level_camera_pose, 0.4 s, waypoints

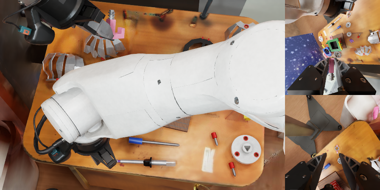R -100 828 228, -3 100 -2, -64 -1 77, 38. L -64 623 386, 57 82 -4, -68 50 53, 12. Camera 924, 0 92 39, 100 0 0
R475707307497600498436499577038 L484656346557582496432550553012

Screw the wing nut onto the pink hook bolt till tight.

R471720311499600502432498573039 L484656346557582496432550553000
